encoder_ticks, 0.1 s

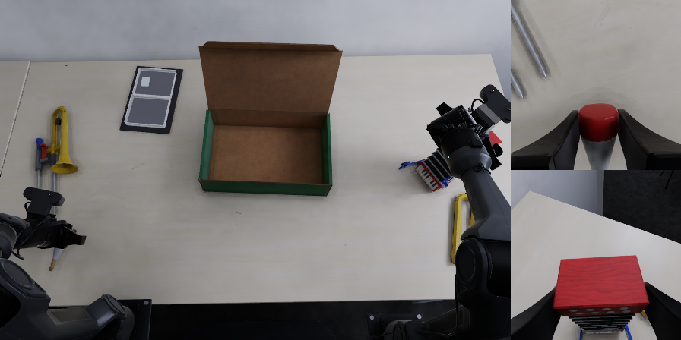R joints -2 103 -74 -48 53 82, 409 -446 192, 33 -59 -73, -86 -52 3, 76. L joints 49 90 -34 -18 31 73, 192 466 54, 24 2 -97, -14 -99 -5, 35. Camera 9 -2 911, 39 3 -92, 5 -100 -1
2022,3219,1203,1507,2646,2976,76,2607,3073,1663,1842,2406,2875,35

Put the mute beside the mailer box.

2011,3170,1227,1579,2607,2857,72,2506,3023,1709,1861,2394,2827,30
